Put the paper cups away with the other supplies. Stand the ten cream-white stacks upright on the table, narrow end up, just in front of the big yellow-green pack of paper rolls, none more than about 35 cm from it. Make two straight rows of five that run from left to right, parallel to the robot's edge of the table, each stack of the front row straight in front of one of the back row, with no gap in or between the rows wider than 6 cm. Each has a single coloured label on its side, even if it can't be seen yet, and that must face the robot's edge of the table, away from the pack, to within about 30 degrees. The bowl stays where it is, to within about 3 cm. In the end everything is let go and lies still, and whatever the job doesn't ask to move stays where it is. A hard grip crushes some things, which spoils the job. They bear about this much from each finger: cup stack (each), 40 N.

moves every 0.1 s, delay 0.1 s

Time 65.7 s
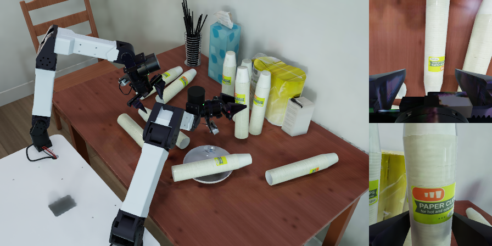C540 R559708524598500521520487403047 L474718534531594513432531434079

R504513500514498503490
R502511502508498501490
R500510504504497500490
R500510504502497500490
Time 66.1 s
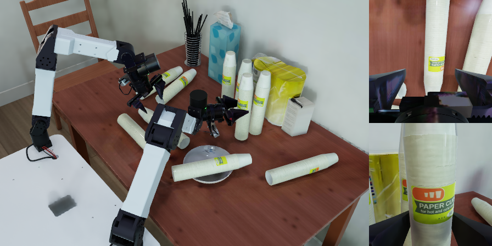C540 R560712523598501520520498402047 L474718534531594513432531434079

R500509504502497499490
R500510503502498499490
R499511503502497500490
R499507503
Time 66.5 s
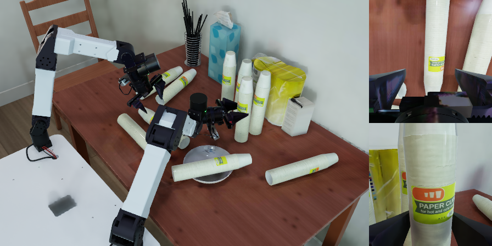C540 R560715523598500520520499402047 L474718534531594513432531434079

R500503503
R500503504
R500503504
R499503504
R499503504
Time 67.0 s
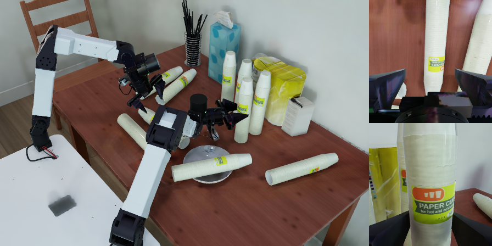C540 R560715523598500520520500402047 L474718534531594513432531434079

R499503503
R499503502
R500502501
R500502501
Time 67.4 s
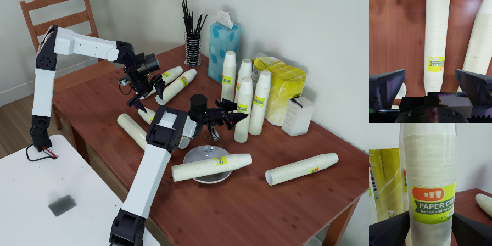C540 R560715524598500522522501402047 L474718534531594513432531434079

R500502501
R500502500
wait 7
R499501500499500500534
R499501501499500500535
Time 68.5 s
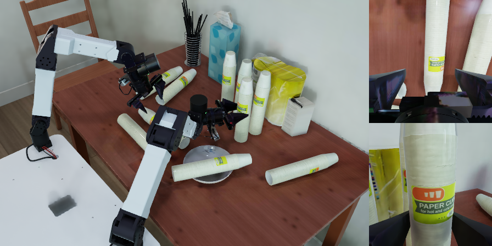C540 R560715524597500523523501403055 L474718534531594513432531434079

R500500500500501500525
R500496499501502499506
R500495499
R500497499
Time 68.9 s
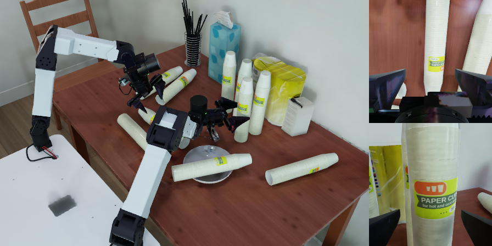C540 R560716525597500523523501403080 L474718534531594513432531434079

R501498498
hold
hold
hold
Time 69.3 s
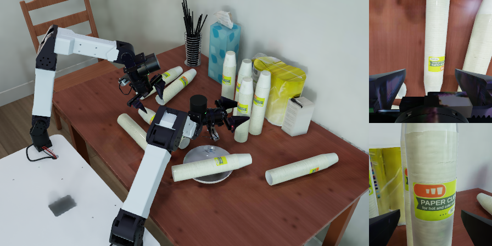C540 R560716524597499522522501403080 L474718534531594513432531434079

hold
R491499498 L490507492504500506500
R481499496 L479515485507501512500
R470493495498499500500 L472519479508501515500
R465485494497498500500 L470519480508501516500
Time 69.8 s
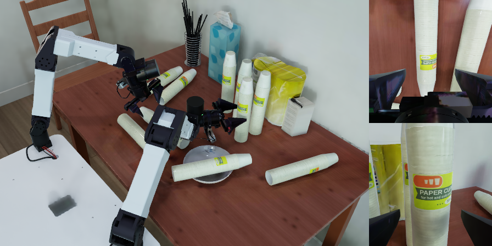C540 R552716522597501523523498403080 L467723527518596520426527438079

R476485495 L478514487506500512500
R482480493491497500500 L478514488506500512500
R484475490484496500500 L475515486508500513500
R486469490481494500500 L479519488506501511500
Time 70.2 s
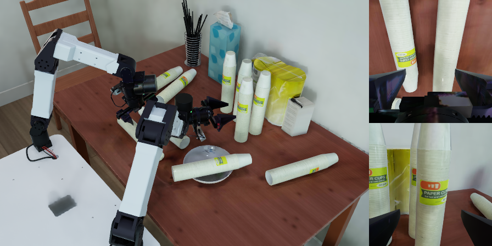C540 R546708519597503525525489404080 L460727522506596527422521441079

R489473491480492500500 L487520496504500507500
R493480488478492500500 L495512502502499503500
R496483485478492500500 L499505501
R497485481478492499500
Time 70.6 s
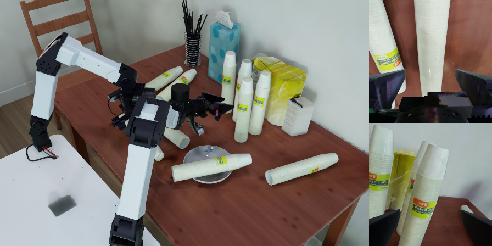C540 R542697514594510533534463414080 L457732521500596529421518442079

R497487479478491499500
R498491476478490499500 L499501500
R499494473479490499500
R500499468480490498500 L499501500
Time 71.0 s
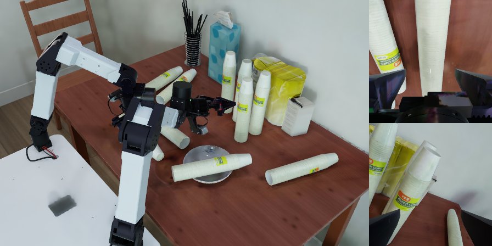C540 R542694505591517539541445428080 L457732521501596529421519441079

R500501466480489497500
R501503465481489496500
R500505465482489495500
R499504476487492496500
